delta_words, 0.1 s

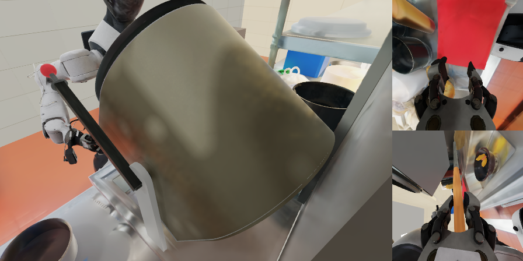R -407 590 645, 95 19 -25, -16 98 12, 22. L 108 468 1057, -3 88 -47, -88 20 44, 45. Camera 846, 0 60 80, 100 0 0

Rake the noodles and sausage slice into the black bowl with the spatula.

R left 23 down 8 near 25 tipnear 4 cw 1 tipright 2 close 22 L right 0 tipaway 0 open 1
